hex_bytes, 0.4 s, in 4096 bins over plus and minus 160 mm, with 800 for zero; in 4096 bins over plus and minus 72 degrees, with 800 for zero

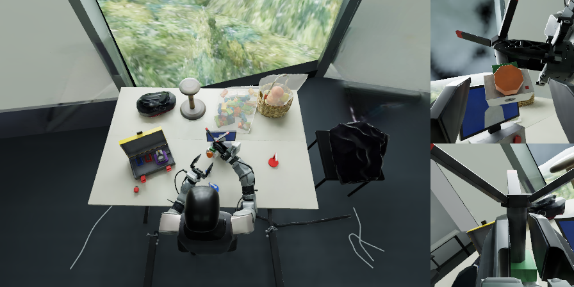R -5 971 525, -71 -26 66, 48 50 72, 16. L -50 1012 453, 55 -51 67, 81 11 -58, 66. Camera 1193, 0 88 47, 100 0 0

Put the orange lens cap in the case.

8028017FC800800800FFF8008008008058067FD378
